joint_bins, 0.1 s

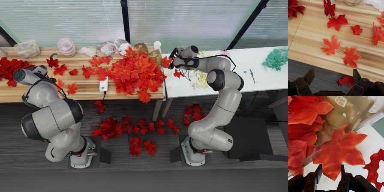R joints -24 47 32 -102 -5 156 -58, 708 -299 51, 22 35 -91, 85 -53 0, 44. L joints 69 -25 -41 -153 -42 149 46, 420 658 248, 37 10 -92, 26 -97 0, 87. Camera -175 -14 1323, 41 -3 -91, -2 -100 2

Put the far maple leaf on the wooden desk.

128 128 128 128 128 128 128 82 128 128 128 128 128 128 128 255
